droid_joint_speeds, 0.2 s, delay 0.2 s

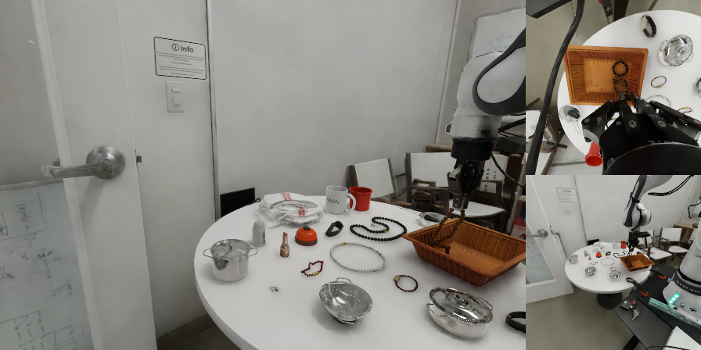R joints 3 12 -21 -143 11 153 -6, 441 -151 174, -1 2 -100, 36 93 1, 15. Camera 430 639 403, 61 -75 -25, -78 -63 1

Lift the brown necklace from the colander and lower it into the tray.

[-0.21, 0.40, 0.23, 0.21, 0.22, 0.19, -0.18, 1.00]
